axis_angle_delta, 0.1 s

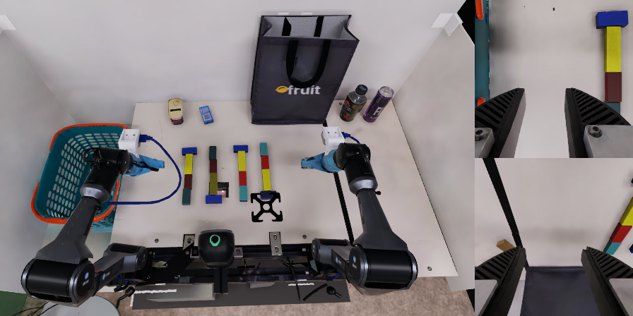R 260 -296 132, 39 0 -92, 0 100 0, 69. L 261 265 138, 41 -1 -91, -1 -100 0, 38. Camera -158 -3 931, 49 -3 -87, -3 -100 2

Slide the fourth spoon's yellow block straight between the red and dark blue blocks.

done
